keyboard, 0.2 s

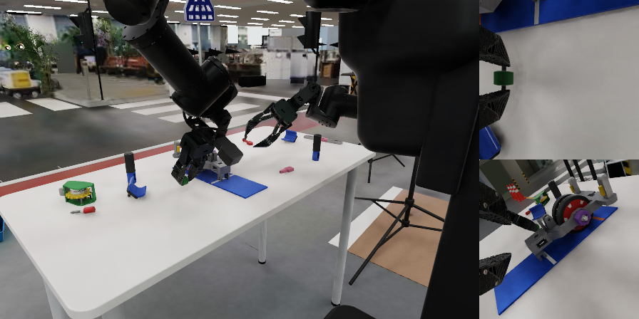R 35 282 965, -75 54 -37, 64 73 -24, 40. L -162 372 862, -37 88 29, -64 -2 -77, 33. Camera 403, 0 34 94, 100 0 0

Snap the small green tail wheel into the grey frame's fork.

R> d14 r8 w13 i3 q1 j1 L> r20 w3 x33
